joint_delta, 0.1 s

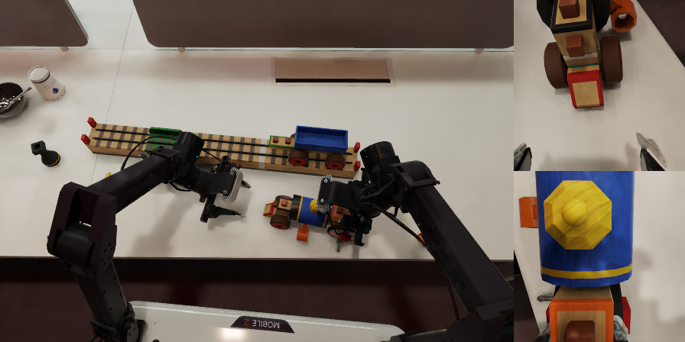R joints 17 91 74 -63 -14 -63, 290 -173 115, 5 27 -96, 99 -16 0, 31. L joints -15 109 70 -38 53 87, 325 75 63, -11 -82 -57, -97 22 -12, 71. Camera 15 5 878, 43 4 -90, 8 -100 0

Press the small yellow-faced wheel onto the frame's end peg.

R500500500500500500469 L497468510450423586501
